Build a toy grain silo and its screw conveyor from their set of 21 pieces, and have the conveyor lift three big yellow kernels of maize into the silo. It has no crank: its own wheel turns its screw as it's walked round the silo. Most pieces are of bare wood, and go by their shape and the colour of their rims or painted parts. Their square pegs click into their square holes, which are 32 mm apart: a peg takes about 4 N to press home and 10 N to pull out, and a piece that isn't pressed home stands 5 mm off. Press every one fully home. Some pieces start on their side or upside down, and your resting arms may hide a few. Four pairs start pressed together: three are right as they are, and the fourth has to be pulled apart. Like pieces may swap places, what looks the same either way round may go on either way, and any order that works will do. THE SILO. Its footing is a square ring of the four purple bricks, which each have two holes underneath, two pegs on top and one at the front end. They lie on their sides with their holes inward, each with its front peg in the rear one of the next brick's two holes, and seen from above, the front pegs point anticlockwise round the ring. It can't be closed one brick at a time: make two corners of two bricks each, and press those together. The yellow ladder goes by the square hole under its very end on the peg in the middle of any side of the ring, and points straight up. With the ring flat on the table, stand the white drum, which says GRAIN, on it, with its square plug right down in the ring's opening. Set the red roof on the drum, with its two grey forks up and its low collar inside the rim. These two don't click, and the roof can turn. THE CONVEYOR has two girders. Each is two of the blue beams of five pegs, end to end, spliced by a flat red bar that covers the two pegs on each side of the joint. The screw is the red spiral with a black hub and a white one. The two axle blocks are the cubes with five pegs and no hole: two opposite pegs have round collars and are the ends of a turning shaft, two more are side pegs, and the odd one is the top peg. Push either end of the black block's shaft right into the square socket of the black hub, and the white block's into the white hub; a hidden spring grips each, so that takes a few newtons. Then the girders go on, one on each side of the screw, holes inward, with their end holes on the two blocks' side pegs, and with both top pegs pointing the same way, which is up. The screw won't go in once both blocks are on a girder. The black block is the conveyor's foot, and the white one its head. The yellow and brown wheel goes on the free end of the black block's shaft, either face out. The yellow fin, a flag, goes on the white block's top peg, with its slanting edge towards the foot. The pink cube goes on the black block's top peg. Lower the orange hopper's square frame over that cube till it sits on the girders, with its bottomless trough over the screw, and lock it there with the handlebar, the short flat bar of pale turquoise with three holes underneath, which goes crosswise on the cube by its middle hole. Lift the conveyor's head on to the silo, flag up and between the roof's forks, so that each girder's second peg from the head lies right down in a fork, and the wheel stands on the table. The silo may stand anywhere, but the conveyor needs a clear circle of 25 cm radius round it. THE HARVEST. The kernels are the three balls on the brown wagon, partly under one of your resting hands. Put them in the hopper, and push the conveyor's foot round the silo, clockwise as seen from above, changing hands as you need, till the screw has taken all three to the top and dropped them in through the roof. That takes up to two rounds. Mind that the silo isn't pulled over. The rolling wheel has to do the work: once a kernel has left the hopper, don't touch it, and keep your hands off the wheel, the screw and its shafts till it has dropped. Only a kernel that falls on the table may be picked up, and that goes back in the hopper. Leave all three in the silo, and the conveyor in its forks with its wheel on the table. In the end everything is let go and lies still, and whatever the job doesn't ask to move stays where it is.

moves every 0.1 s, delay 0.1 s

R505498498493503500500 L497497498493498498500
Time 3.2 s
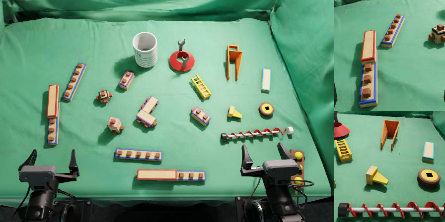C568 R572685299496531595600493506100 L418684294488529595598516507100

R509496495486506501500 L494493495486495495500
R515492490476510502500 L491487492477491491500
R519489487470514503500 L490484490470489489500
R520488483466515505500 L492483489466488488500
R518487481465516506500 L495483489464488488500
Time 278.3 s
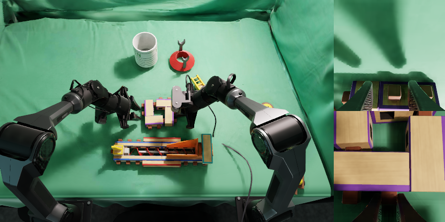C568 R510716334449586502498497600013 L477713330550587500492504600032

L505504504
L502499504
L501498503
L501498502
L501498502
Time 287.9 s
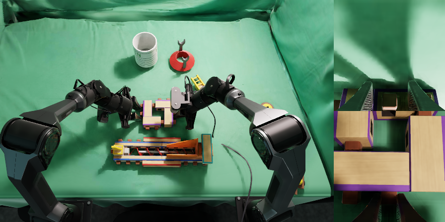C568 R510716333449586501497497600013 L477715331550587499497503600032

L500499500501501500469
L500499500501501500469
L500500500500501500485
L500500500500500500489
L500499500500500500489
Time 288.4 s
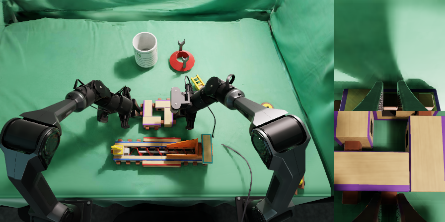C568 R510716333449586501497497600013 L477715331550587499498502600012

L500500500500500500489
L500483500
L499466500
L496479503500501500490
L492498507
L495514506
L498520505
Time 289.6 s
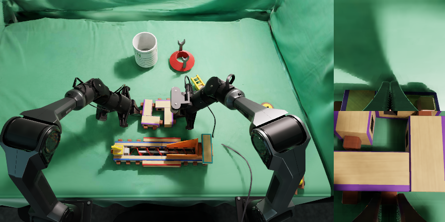C568 R510716333449586501497497600013 L476715332550587498500502600000

L500500500
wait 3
L500500499500500500526
L500500499500500500526
L500500500500500500517
hold
hold
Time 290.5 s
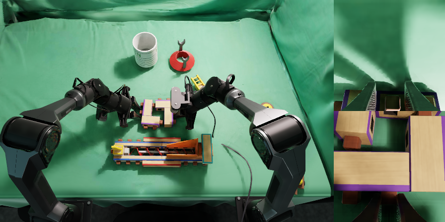C568 R510716333449586501497497600013 L476715332550587498500502600026

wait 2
L500497501500505500500
L501494502500509500500
L504495502500508500500
L505497500500506500500
L504498499500504500500
L503498499500503500500
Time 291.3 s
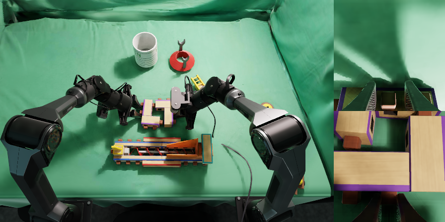C568 R510716333449586501497497600013 L477715333550587496505502600026

L502498499
L502498500
L502498500
L502498499
L501498499
hold
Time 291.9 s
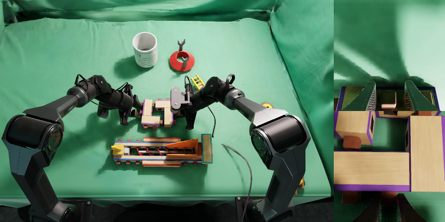C568 R510716333449586501497497600013 L477715333550587495506502600026

hold
hold
hold
hold
L500500500500500500474
L500500500500500500475
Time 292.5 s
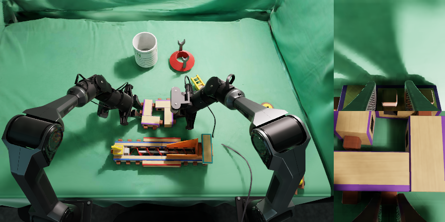C568 R510716333449586501497497600013 L477714333550587495507502600013

L500500500500500500488
L500500500500500500488
L500500500500500500488
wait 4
L499500499500497500490
L499500497500495500490
L498500496500493500490
L497500496500491500490
L498501497500492500490
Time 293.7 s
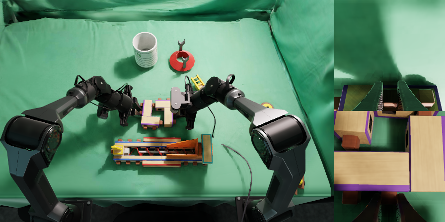C568 R510716333449586501497497600013 L477714332550587496505502600013

L499500499500494500490
L499500500500496500490
hold
hold
R500497500 L500501500
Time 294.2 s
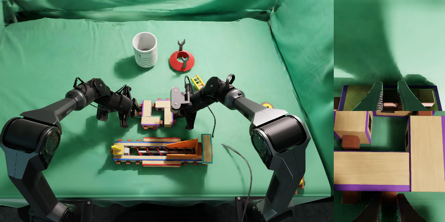C568 R510716333449586501497497600013 L477714332550587498501502600013

R500494499 L500502500
R499495497500502500490
R499496496500503500490
R499499497
R498502497
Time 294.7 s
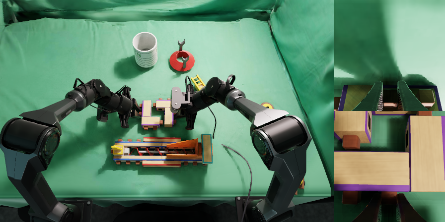C568 R510715333449586502500497600013 L477714331550587498500502600013

R497502498
R496502497
R494501497
R491501497
R489501498
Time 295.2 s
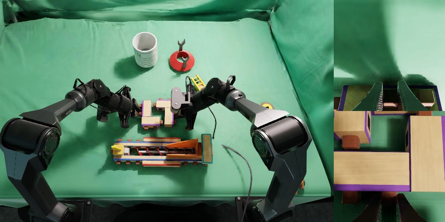C568 R510716333449586503500497600013 L477714331550587498499502600013

R487501498
R489501498
R491501498
R492501498
R492501498
R492501498
R492501498
R492501498
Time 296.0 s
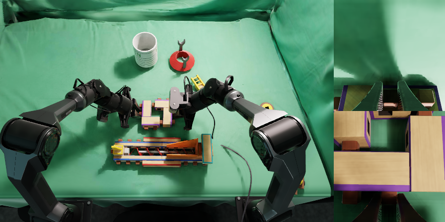C568 R509716333450586503501497600013 L477714331550587498499502600013

R493501498
R493501498
R493501498
R493501498
R493501498
R493501498
R498500497
R504500497
R505498497
R506497497
R505499496
R504502497
R504502497
R504501498
R504501497
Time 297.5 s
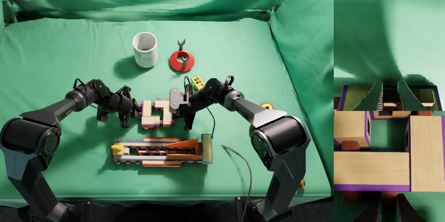C568 R509716333449586503500497600013 L477714331550587499499502600013

R504501496
R504501497
R504501497
R504501497
R504501498
R503501498
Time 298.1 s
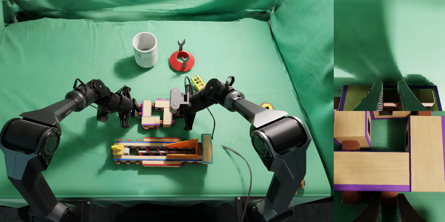C568 R509716333449586503501497600013 L477714331550587499499502600013

R502501499
R502501499
R502501499
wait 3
R500498500 L499501500
R500495500500498500490 L499502500
R500497500500497500490
R499499500500497500490
R498500501
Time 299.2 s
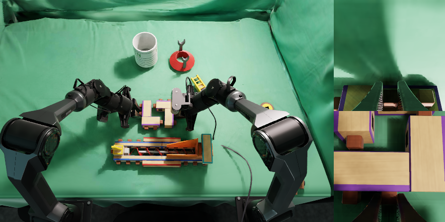C568 R510716332449586502499497600013 L477714331550587499499502600013

R497501501
R494501501
R492501501
R489501502
R486500502
R488500503
R489501502
R491501502
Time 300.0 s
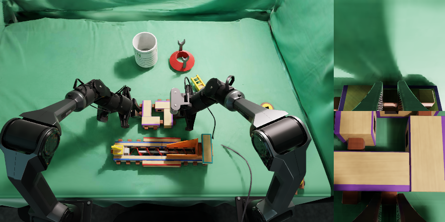C568 R509716333449586502497496600013 L477714331550587499499502600013

R491501502
R491501502
R491501502
R493500502
R494501501
R494501500
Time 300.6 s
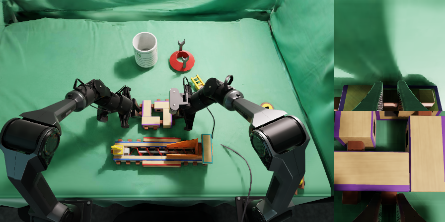C568 R509716333449586501497497600013 L477714331550587499499502600013

R494500500
R494500500
R494501500
R494501500
R495500500
R494501500
R494501500
R495500500
R500500500
R506500499
R507498499
R507496499
R506499500
R506502500
R506501500
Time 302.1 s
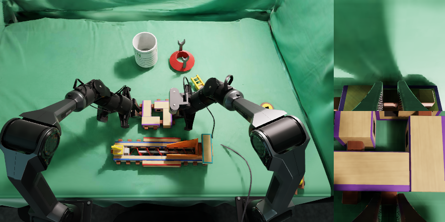C568 R509716333449586501497497600013 L477715331550586499499502600013

R506501500
R506501500
R506501500
R506501500
R506501500
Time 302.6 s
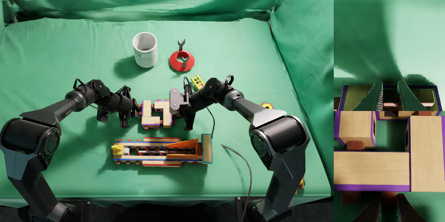C568 R509716333448586501497497600013 L477715331550586499499502600013

R506501500
R504501500
R504501500
R503501500
R502500500
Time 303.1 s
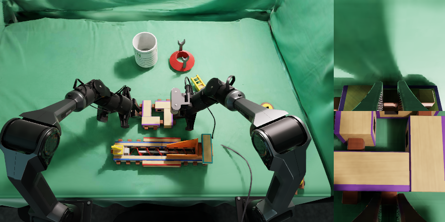C568 R509716333448586501497497600013 L477715331550586499499502600013

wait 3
R501498501
R500495501 L500502500
R500498502
R499501502
R498501501
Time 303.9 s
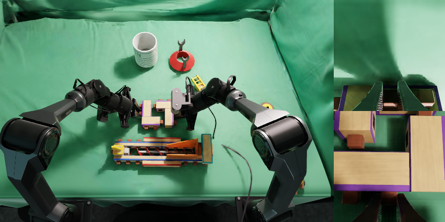C568 R510716333449586502498497600013 L477715331550586499499502600013

R497501502
R495501502
R493501501
R490501501
R487501501
R487501501
R488501501
R489501501
R489501501
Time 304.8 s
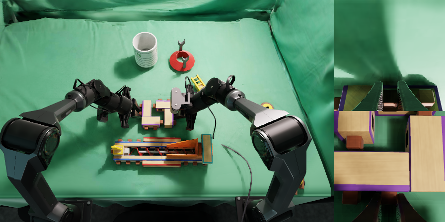C568 R510716333449586502498497600013 L477715331550586499499502600013

R489501501
R492501500
R493501499
R494501499
R495501499
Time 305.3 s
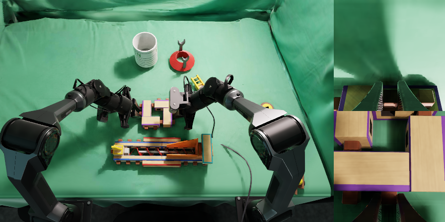C568 R509716333449586502498497600013 L477715331550586499499502600013

R495501499
R495501499
R495501499
R495501499
R495501499
R495501499
R495501499
R495501499
R501501498
R506500498
R507498498
R507497497
R507499498
R507502499
R506502499
R506502499
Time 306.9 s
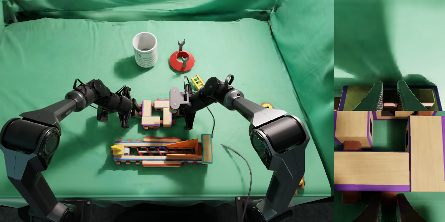C568 R509716333449586502498497600013 L477715331550586499499502600013

R506501498
R506501498
R506502498
R506501498
R505501499
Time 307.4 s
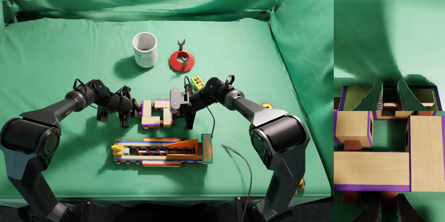C568 R509716333448585502498497600013 L477715331550586499499502600013

R504501499
R503501500
R502501500
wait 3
R500501499
hold
R497501499
R495501499
R492501499
R489501499
R489500498
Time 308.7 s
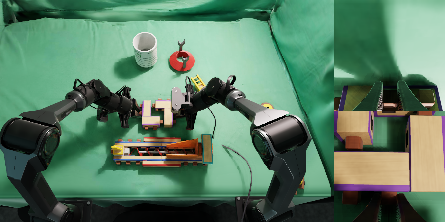C568 R510716333448586502498497600013 L477715331550586499499502600013

R490501499
R490501499
R490501499
R490501499
R490501499
R490501499
R490501499
R490501499
R490501499
R490501499
R490501499
R490501499
R496500499
R502500499
R502498498
R502496498
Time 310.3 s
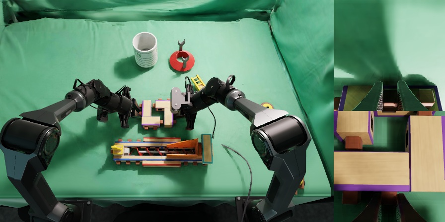C568 R510716333449586502498497600013 L477715331550586499499502600013

R501499499
R500502499
hold
hold
R499501499
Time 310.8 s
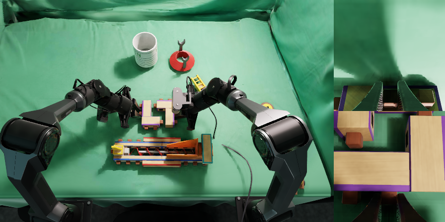C568 R511716333449586502498497600013 L477715331550586499499502600013

R499501499
R498501499
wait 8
R497501499
R495501499
R494501499
R495501499
R493501499
R490501499
R487501499
R484500500
R485501500
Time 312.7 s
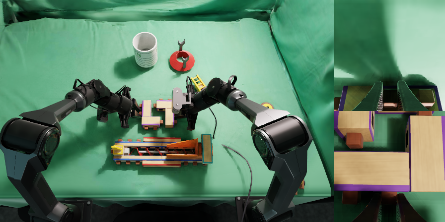C568 R510716333449586502497496600013 L477715331550586499499502600013

R488501500
R490501500
R491501500
R491500500
R491501500
R491501500
R491501500
R491500500
R491500500
R491501500
R491501500
R491501500
R497500499
R503500499
R503498499
R503496498
R503499498
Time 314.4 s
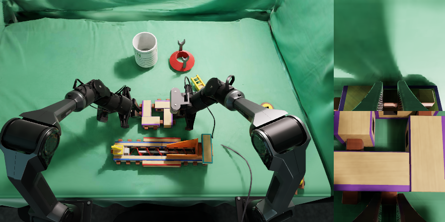C568 R509716333448586502497496600013 L477715331550586499499502600013

R503502499
R503501500
R503501500
R502501499
R502501499
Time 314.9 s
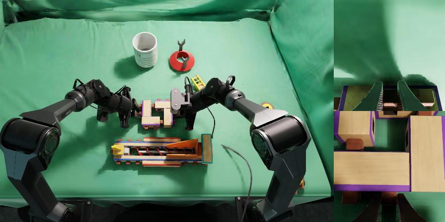C568 R509716333448585502497496600013 L477715331550586499499502600013

R503501499
R502501499
R502501499
R503501498
R503501499
R503501499
R502501499
R503501499
R503501499
R502501499
R502502499
R500501499
R497501499
R494501499
R492501499
R493501500
R493501500
R493501500
R493501500
R493501500
R493501500
R493501500
R493501500
R493501500
R493501500
R493501500
R493501500
R493501500
R499501499
R505500499
R505498499
R505497498
R505499499
R505502500
R505502500
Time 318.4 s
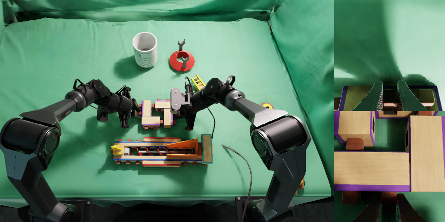C568 R509716333448585502497496600013 L477715331550586499499502600013

R505501500
R504501500
R504501500
R504501500
R505501500
R504501500
R504501500
R505501500
R505501500
R505501500
R505501500
R505502500
R504501500499499498490
R503501501
R501501501
R498501501
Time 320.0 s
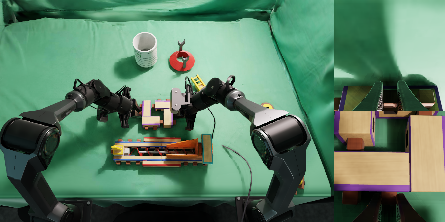C568 R509716333448585501497497600013 L477715331550586499499502600013

R495501501
R492501501
R493501502
R494501502
R494501501
